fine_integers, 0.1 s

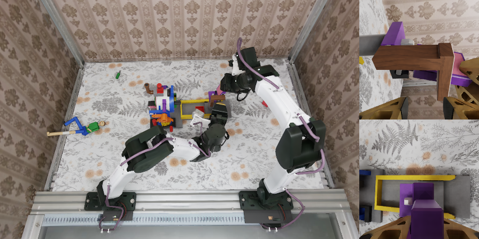R 411 -167 200, 46 31 -83, 6 -95 -32, 15. L 345 -139 149, 98 -21 -3, 2 -6 100, 31. Camera -158 1 948, 49 3 -87, 0 -100 -3
41062,-16710,19971,-27309,238,-6819,1541,34546,-13919,14860,13637,10399,10829,3105

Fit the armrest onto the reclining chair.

41147,-17086,19583,-27549,345,-6767,0,34074,-13485,16584,13202,10522,10796,3134
